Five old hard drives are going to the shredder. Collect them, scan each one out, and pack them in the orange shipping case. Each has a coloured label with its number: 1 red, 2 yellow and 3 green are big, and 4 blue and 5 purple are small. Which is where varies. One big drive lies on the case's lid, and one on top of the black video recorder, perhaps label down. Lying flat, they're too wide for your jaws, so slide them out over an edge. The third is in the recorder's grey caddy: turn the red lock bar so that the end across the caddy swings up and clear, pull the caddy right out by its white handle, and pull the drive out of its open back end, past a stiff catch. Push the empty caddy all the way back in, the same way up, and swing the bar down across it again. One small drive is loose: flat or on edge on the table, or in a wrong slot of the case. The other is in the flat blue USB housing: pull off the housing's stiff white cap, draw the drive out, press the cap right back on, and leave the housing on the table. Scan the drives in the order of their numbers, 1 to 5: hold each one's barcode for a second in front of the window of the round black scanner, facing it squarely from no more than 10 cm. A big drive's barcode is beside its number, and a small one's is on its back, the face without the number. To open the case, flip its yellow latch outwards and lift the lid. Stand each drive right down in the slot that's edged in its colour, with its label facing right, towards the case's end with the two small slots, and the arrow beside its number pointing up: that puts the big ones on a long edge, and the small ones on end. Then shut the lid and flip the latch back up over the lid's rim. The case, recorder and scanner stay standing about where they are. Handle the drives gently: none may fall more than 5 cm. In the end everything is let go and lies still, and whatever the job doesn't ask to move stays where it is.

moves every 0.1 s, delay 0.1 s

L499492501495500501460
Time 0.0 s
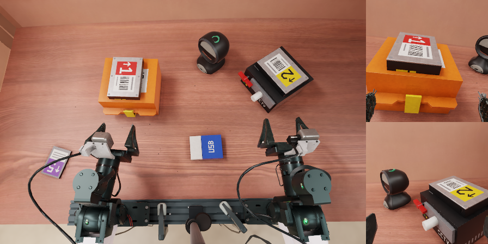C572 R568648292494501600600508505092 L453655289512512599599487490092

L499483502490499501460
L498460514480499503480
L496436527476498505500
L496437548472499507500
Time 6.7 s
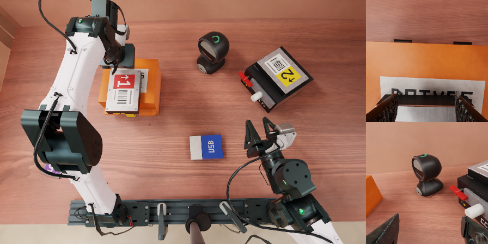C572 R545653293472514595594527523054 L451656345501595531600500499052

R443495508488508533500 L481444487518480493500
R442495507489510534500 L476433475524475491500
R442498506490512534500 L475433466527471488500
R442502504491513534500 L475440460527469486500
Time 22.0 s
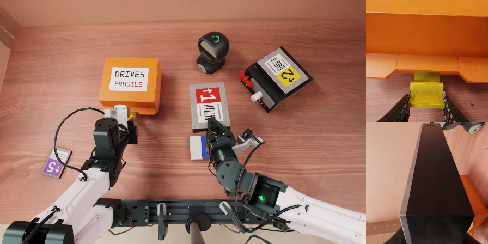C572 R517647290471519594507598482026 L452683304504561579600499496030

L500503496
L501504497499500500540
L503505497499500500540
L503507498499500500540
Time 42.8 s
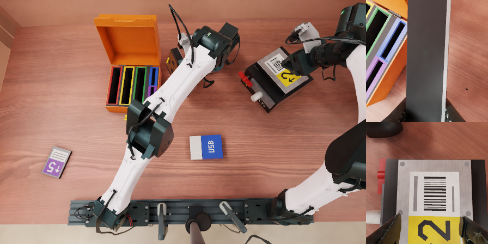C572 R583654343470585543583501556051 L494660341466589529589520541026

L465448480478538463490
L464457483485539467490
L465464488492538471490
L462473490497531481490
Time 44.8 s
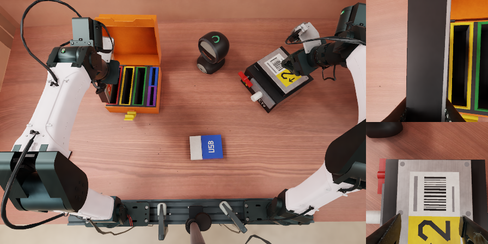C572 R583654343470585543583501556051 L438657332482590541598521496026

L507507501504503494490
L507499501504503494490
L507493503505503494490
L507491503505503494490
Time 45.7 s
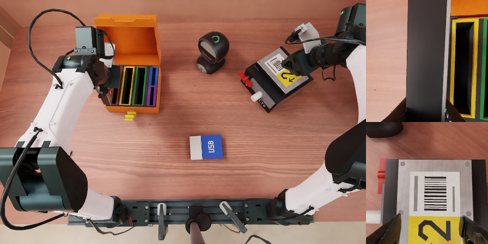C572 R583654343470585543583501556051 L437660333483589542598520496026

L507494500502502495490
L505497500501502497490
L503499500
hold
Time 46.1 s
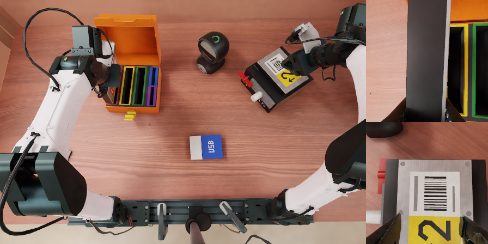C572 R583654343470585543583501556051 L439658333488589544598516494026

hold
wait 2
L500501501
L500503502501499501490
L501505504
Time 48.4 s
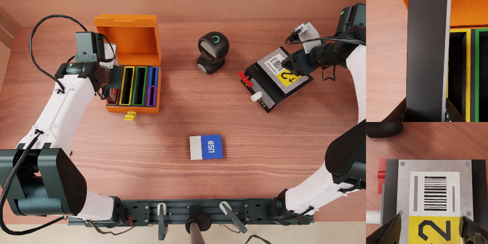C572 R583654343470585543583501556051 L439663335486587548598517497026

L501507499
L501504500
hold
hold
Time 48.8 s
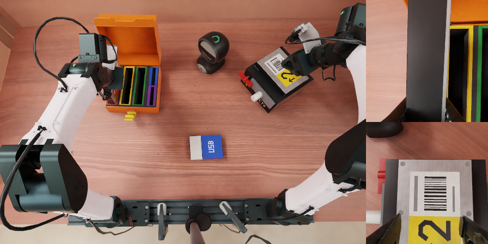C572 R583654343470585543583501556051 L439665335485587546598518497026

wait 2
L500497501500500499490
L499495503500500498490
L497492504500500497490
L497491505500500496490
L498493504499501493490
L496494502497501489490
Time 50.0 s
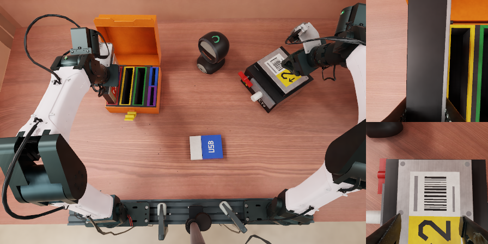C572 R583654343470585543583501556051 L437666336494591540600508498026

L498500504498502493490
L498500504497502494490
L498501503498502495490
L499501501499502496490
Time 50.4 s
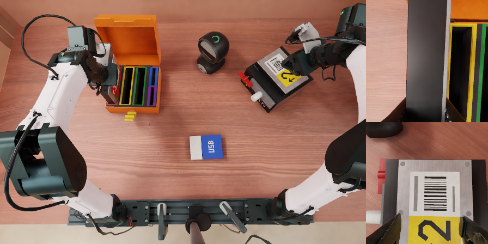C572 R583654343470585543583501556051 L436668336497593538600504498026

L499502500499502496490
L499505499498502496490
L499507498498502496490
L499508497498502496490
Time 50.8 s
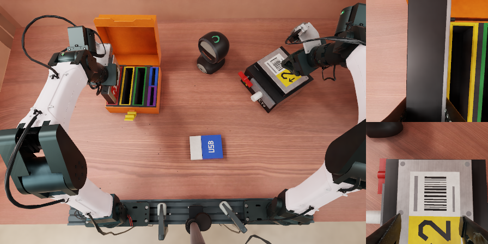C572 R583654343470585543583501556051 L436669336497593537600504498026

L499509497498502496490
L499511498498502496490
L499511498498502497490
L499511498498502497490
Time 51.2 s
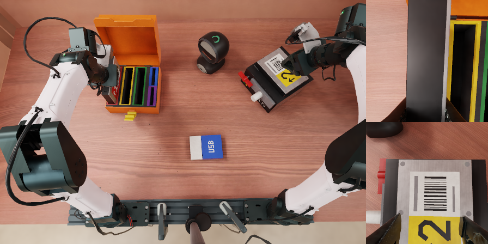C572 R583654343470585543583501556051 L436671336498593536600503498026

L499510499499502497490
L499509499499502497490
L499509499499502497490
L499509499499502497490
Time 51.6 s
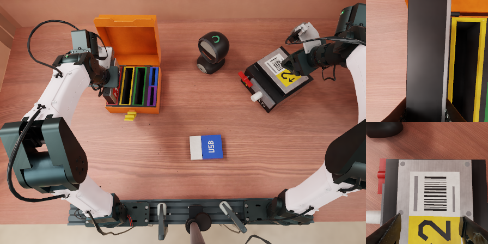C572 R583654343470585543583501556051 L436674337498594535600503498026

L499508499499502497490
L500507499499502497490
L501506500499502497490
L501504500499502497490
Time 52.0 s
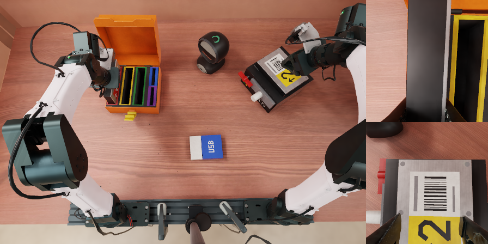C572 R583654343470585543583501556051 L436676337498594535600503497026

L501503499500502497490
L501501500500502497490
L501501499500502497490
L501501499500502497490
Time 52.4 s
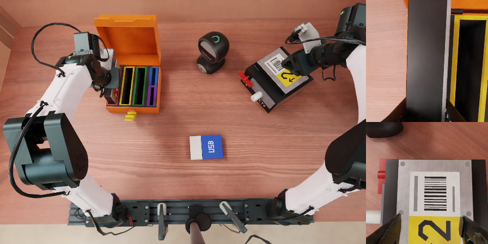C572 R583654343470585543583501556051 L436676337498594535600503498026

L501501499500502497490
L501501499499502497490
L501501499
L502500499
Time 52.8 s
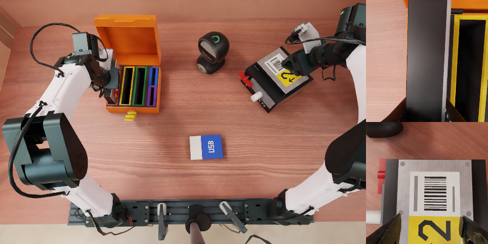C572 R583654343470585543583501556051 L435676337500594535600502497026

L502500499
L502500499
L502500500
L502500500
L502500500
L502500501
L502500501
hold
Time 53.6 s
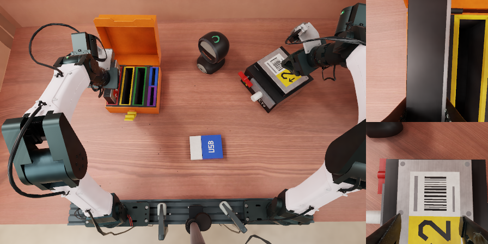C572 R583654343470585543583501556051 L435676337500594535600501497026

hold
R492503509499500499500 L501500500500500500514
R485505518497499498500 L501500500500500500513
R475511538495499496500 L500500500500500500511
R466519554492499495500 L497500501
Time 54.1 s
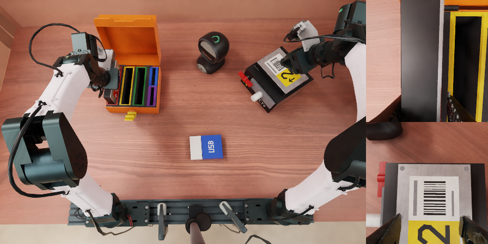C572 R580653347470585542582500557051 L436677336503594534600499495037

R466527556490501494500 L496483505503498502500
R472530552490503493500 L496466508505498502500
R485535533493504494500 L497447507505498502500
R494540518496503495500 L498435504505499503500
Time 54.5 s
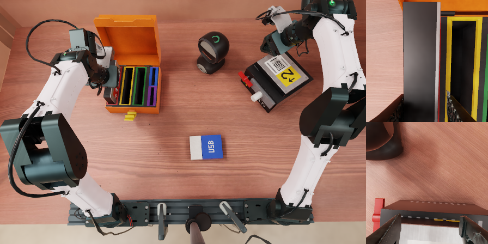C572 R568662363473590533581503559051 L436671337503594533600499495037

R504530503498503496500 L497448501503498502500
R510524494498503497500 L496465499502498502500
R513514485498502498500 L497481498501498502500
R514497482 L497489498502498502500
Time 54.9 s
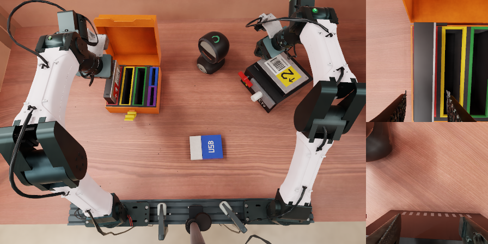C572 R569672364474591532581503558051 L436660337503595532600499495037

R518491478 L497491500503498502500
R519494479 L497492500502498502500
R517498479 L497492500502498502500
R516500478 L497492500502498502500
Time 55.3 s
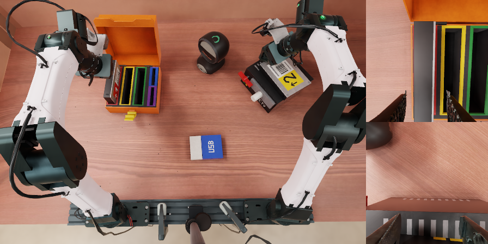C572 R573669357475591534582502557051 L436660337503595532600499495037

R515501483 L497492500502498502500
R514502489498501498500 L497492500502499502500
R510503493498501497500 L498492500
R508504494498501497500 L499493500
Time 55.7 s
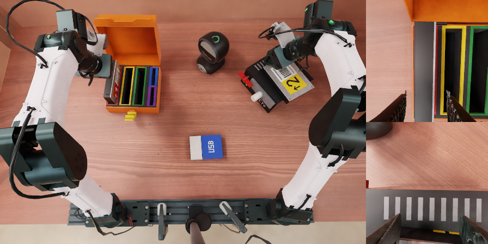C572 R576668355474590534582502557051 L436659337502595533600500495037

R508504494498501497500 L499496500
R508504495498501497500
R508504495498501497500
R507504495498501497500
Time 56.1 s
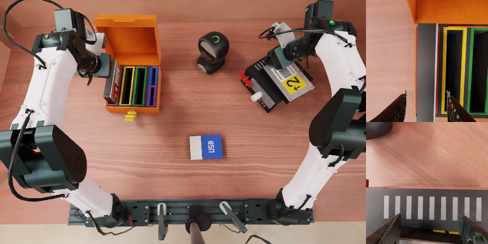C572 R576668354474590534582502557051 L436658337501594533600500495038

R507504496498500497500
R506504497498500498500
R505503498
R505503498
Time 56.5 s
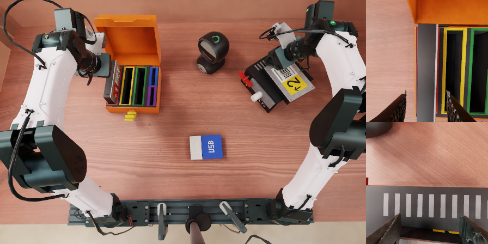C572 R576668354474590534582502557051 L435658337501594533600500495038

R504503499
R503503499
R503503499
R500497503
R498491506
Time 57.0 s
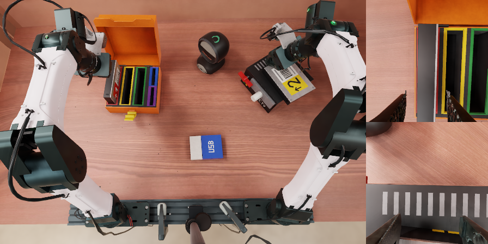C572 R577668353475591533582502557051 L435658337501594533600500495038

R500474507502502500500
R499459511505504504500
R501464501506510514500
R502471492507516522500
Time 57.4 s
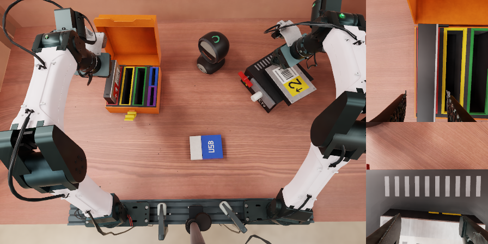C572 R581662351479593532585501553051 L435658337501594533600500495038

R505477478509523533500
R504473470511527540500
R502468467513528545500
R500466466514528547500
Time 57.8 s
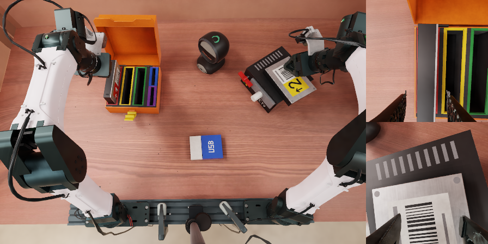C572 R591661340468582548594522526051 L436658337501594533600500495038

R499468466514526549500
R499469464513525551500
R499473463513523553500
R499477461512522554500
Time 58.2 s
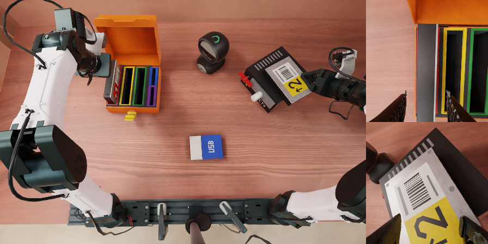C572 R599658327462558573583555499051 L436658337501594533600500495038

R498487458510519555500
R498495457508517557500
R495508460504514556500
R492517464501511556500
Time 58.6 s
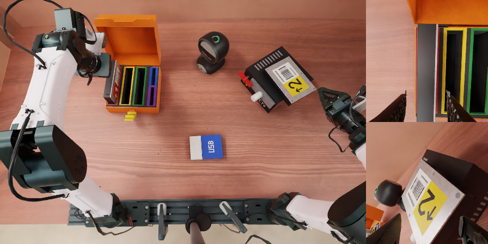C572 R606660313469530590550586489051 L436658337501594533600500495038

R488520477499506549500
R485524488496502544500
R481519501495499534500
R481511511496497524500
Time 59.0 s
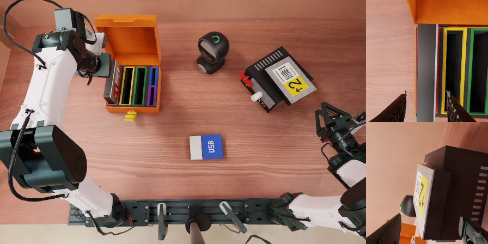C572 R606667308473518595516598486051 L436658337501594533600500495038

R484504514498496516500
R484502515499495511500
R487500510499495507500
R489498507500495505500
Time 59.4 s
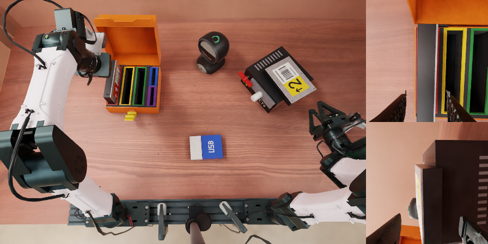C572 R604669311472517595505599484051 L436658337501594533600500495038

R490497505501495503500
R489496505501494503500
R489496505502494502500
R489496505502494502500
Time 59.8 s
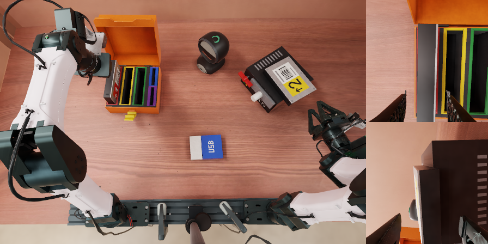C572 R604669311472517594503598483051 L436658337501594533600500495038

R491496504502494502500
R493497502501495501500
R496496502502496500500
R499496502
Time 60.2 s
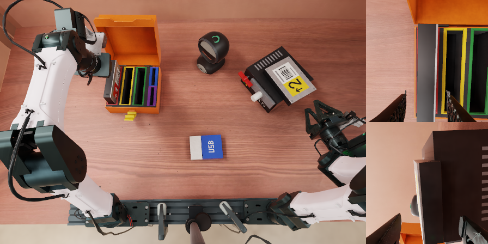C572 R602669312468516593502599484051 L436658337501594533600500495038

R500497502
R501498501
hold
hold
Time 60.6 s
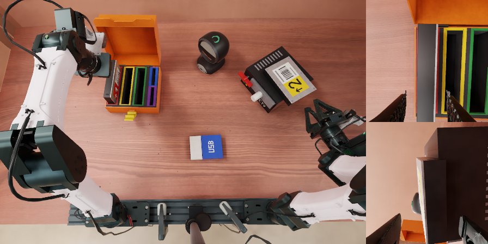C572 R601668312467515593502599485051 L436658337501594533600500495038

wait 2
R494505501499502500500
R488510502498503501500
R483514509497505502500
R483518513496508503500
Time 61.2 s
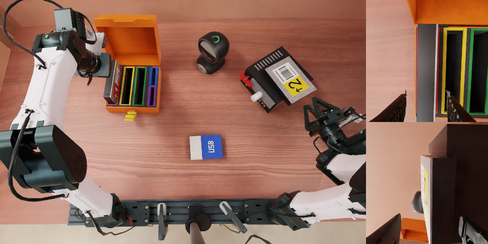C572 R598668314465513593506599488051 L436658337501594533600500495038

R490516511496508503500
R499513510496509503500
R504509510497508502500
R504505511498506501500
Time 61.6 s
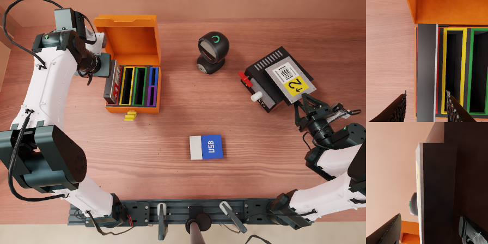C572 R594671318468514594505599487051 L436658337501594533600500495038

R505502512499505500500
R506500512500505500500
R505501510500504500500
R504502509499504500500
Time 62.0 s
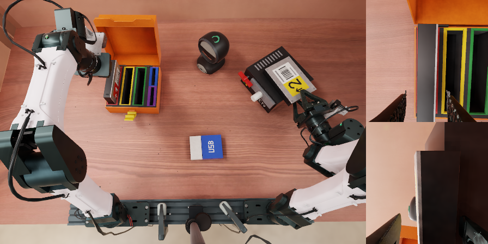C572 R594671322469514594505599487051 L436658337501594533600500495038

R503502509499504500500
R502502508499503500500
R503504505499504501500
R504504503499504501500
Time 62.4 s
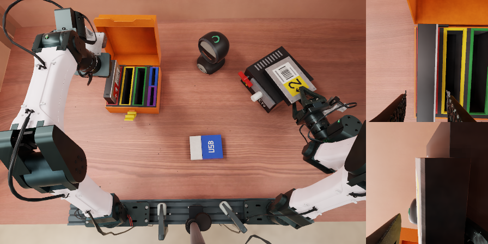C572 R593670324470513594506599488051 L436658337501594533600500495038

R504503501498503501500
R504502501499503500500
R504501501499503500500
R504501501
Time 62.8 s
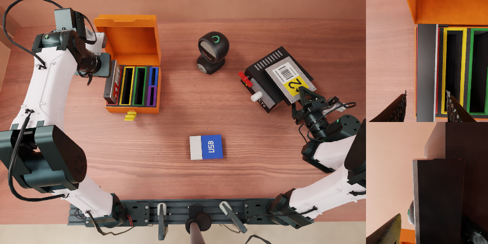C572 R594671325470514595505599487051 L436658337501594533600500495038

R503500501499502500460
R502500500500502500460
R501500500500501500472
R500503499499501501473
